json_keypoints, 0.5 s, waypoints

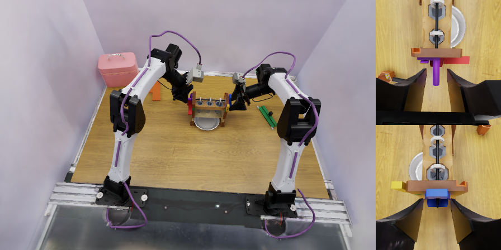R 426 -143 127, -2 87 -50, 100 3 0, 51. L 423 64 159, -1 -66 -75, -100 -3 3, 37. Camera -171 36 843, 54 2 -84, 6 -100 2
{"right": {"points": [428.4, -246.5, 187.4, 390.0, -143.5, 127.5, 461.2, -141.6, 127.4]}, "left": {"points": [423.6, 143.6, 249.3, 394.3, 63.6, 160.1, 451.3, 65.2, 158.2]}}

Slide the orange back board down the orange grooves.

{"right": {"points": [429.9, -270.4, 200.0, 391.2, -167.1, 140.5, 463.3, -165.3, 140.4]}, "left": {"points": [422.7, 209.8, 264.1, 399.6, 128.8, 174.0, 456.2, 133.6, 173.0]}}
